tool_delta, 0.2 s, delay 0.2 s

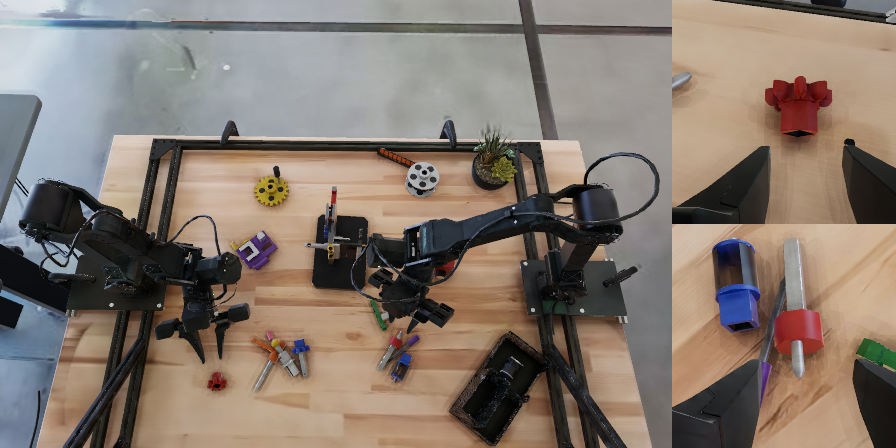R 134 976 209, -17 81 -57, -77 25 59, 38. L -260 996 147, 20 44 -88, -97 -1 -23, 29. Camera 1030, 0 91 41, 100 0 0

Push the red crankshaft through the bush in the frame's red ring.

R499498500502505495501 L500500500500500500501
